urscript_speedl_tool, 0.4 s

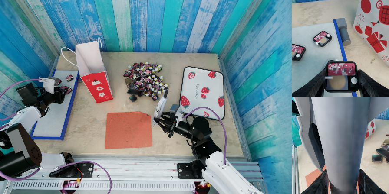R 64 646 249, -87 10 48, 49 23 84, 32. L -436 723 431, 19 55 81, 98 -3 -21, 40. Camera 839, 1 88 47, 100 -2 0

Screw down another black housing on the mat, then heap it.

speedl(in_tool([0.000, 0.000, 0.000, 0.00, 0.00, 0.00]), a=5) # right
rq_move(255) # right
speedl(in_tool([-0.043, 0.104, -0.066, 0.00, 0.00, 0.06]), a=5) # left
rq_move(147) # left
